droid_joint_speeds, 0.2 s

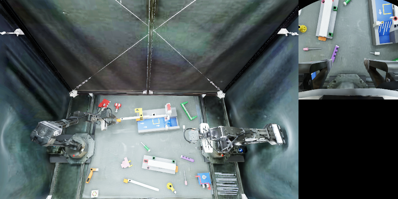R joints 0 -44 32 -1 83 1, -1 -271 254, 2 29 -96, 100 0 2, 62. L joints 67 -9 65 86 -49 -40, 177 216 89, 8 -86 -51, 100 9 0, 20. Camera -204 28 1219, 43 -3 -90, -1 -100 3

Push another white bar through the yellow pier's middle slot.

[0.00, 0.00, 0.00, 0.00, 0.00, 0.00, 0.00, -0.13, 0.06, -0.06, -0.10, 0.06, 0.04, 1.00]
